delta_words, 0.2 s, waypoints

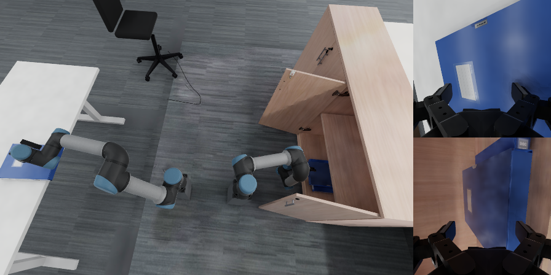R 968 1733 447, 91 40 -10, -40 92 4, 85. L -1090 1100 366, -62 77 14, 75 63 -18, 85. Camera 1855, 0 91 42, 100 0 0

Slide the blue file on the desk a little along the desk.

R right 0 open 1 L down 13 tipaway 0 open 1
